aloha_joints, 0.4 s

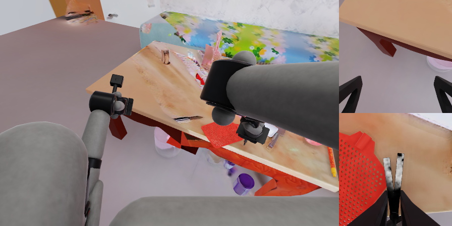R joints -65 -45 130 -80 -96 23 -22, 486 -273 46, 35 -20 -92, -52 -85 -1, 15. L joints 3 19 3 -122 5 68 -1, 585 279 134, 72 13 -68, -2 -98 -21, 89. Torso joints 377. Base. Camera 64 60 619, 70 0 -72, 0 -100 1
[0.047, 0.328, 0.047, -2.131, 0.095, 1.193, -0.014, 0.99, -1.132, -0.777, 2.261, -1.396, -1.677, 0.400, -0.391, 0.17, 0.377, 0.000, 0.000, 0.000]

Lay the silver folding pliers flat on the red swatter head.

[0.047, 0.328, 0.047, -2.131, 0.095, 1.193, -0.014, 0.99, -1.160, -0.778, 2.304, -1.291, -1.755, 0.365, -0.353, 0.00, 0.377, 0.000, 0.000, 0.000]
